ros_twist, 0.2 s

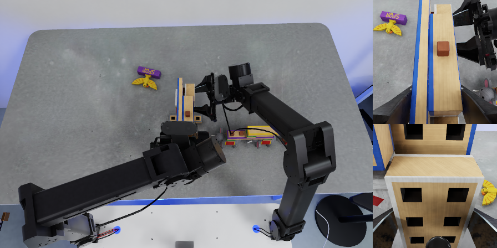R 401 -26 154, 2 95 -32, 100 -2 0, 63. L 256 -6 232, 76 -2 -65, -2 -100 0, 48. Camera 5 -8 847, 41 0 -91, -1 -100 0

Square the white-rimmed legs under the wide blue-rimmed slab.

right_twist: {linear: {x: 0.000, y: 0.000, z: 0.000}, angular: {x: 0.00, y: 0.00, z: 0.00}}
right_gripper: {position: 0.078}
left_twist: {linear: {x: -0.002, y: 0.002, z: -0.001}, angular: {x: 0.00, y: 0.03, z: 0.00}}
left_gripper: {position: 0.002}
